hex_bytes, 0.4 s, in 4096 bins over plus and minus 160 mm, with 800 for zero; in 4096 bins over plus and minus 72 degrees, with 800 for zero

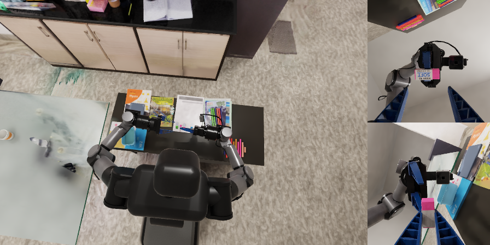R -1 1058 288, -98 3 20, 10 93 36, 16. L -63 1043 297, 97 21 -10, 18 -37 91, 55. Camera 1266, 1 95 30, 100 -1 0

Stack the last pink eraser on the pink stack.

800800800800800800FD68037F09717F17F380E762
